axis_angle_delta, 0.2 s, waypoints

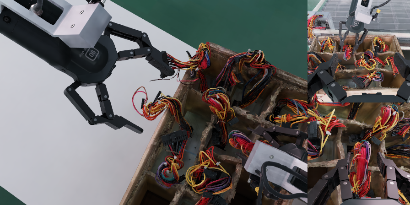R 512 -45 279, 21 64 -74, 90 17 40, 47. L 422 96 462, 16 -90 -42, -99 -17 0, 95. Camera 255 -17 999, 28 21 -94, 59 -80 0

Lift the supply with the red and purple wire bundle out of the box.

right position: 0.0 0.6 -0.9; rotation: -0.38 0.83 0.41 0.2; gripper: 0.1
left position: 0.0 0.0 0.0; rotation: 0.27 -0.78 -0.57 0.1
